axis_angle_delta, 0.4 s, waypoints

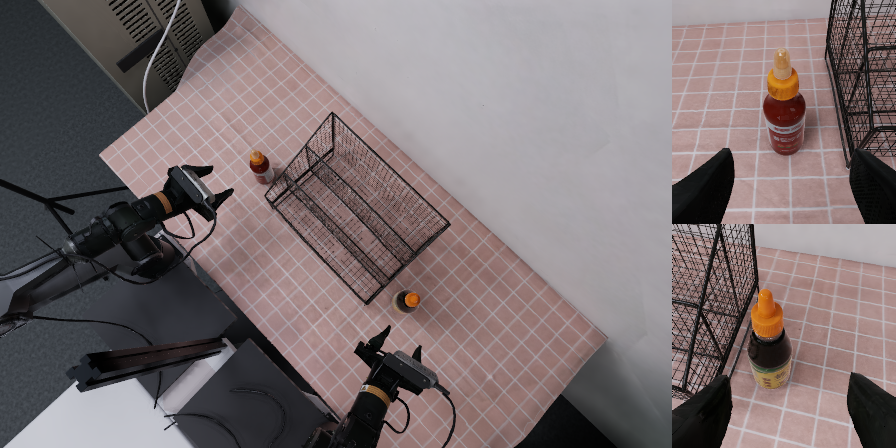R 261 -249 200, 78 13 -62, 20 -98 4, 65. L 227 279 179, 82 -3 -57, -6 -100 -4, 64. Camera 195 -129 1066, 16 16 -97, 70 -71 0

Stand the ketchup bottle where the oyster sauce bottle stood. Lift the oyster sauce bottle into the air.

right position: 4.1 2.4 0.4; rotation: -0.08 0.99 0.09 15.0; gripper: 6.4
left position: 4.7 0.1 0.7; rotation: -0.27 0.86 0.43 7.0; gripper: 6.4
